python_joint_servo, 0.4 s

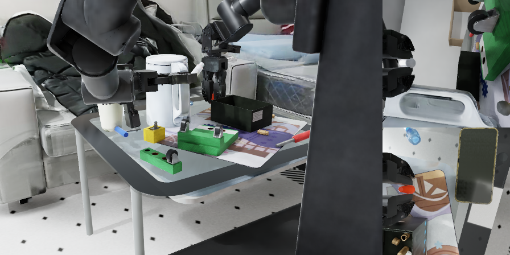R joints -77 -21 116 -57 160 -18 -50, 518 -178 43, -1 2 -100, -97 -26 1, 18. L joints -19 32 -44 -66 -141 24 74, 345 30 182, -11 -99 -1, 99 -10 -11, 15. Camera -527 573 387, 80 -50 -33, -53 -85 0
right.servo_j([-1.343, -0.368, 2.024, -0.992, 2.801, -0.319, -0.875])
right.gripper.move(0.018)
left.servo_j([-0.339, 0.560, -0.775, -1.154, -2.463, 0.411, 1.287])
left.gripper.move(0.015)

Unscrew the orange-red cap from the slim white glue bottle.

right.servo_j([-1.302, -0.322, 2.033, -0.882, 2.814, -0.270, -0.872])
right.gripper.move(0.000)
left.gripper.move(0.000)
